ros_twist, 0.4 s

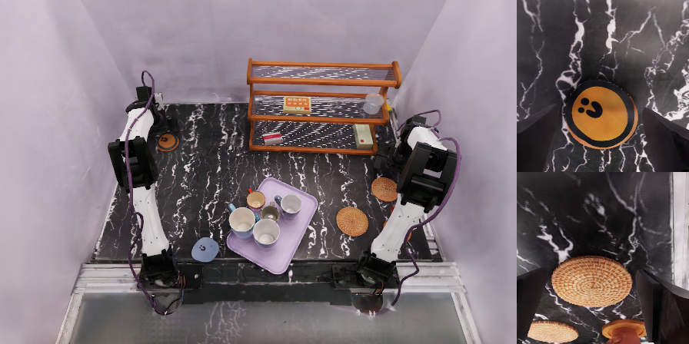R 349 -455 24, 13 -5 -99, -38 -93 0, 89. L 561 414 43, 52 9 -85, 19 -98 1, 90. Camera -185 0 942, 52 3 -85, 0 -100 -3

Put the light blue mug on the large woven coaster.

right_twist: {linear: {x: -0.071, y: 0.068, z: 0.043}, angular: {x: 0.01, y: -0.05, z: 0.25}}
right_gripper: {position: 0.090}
left_twist: {linear: {x: 0.012, y: 0.002, z: 0.001}, angular: {x: -0.02, y: 0.00, z: 0.00}}
left_gripper: {position: 0.090}
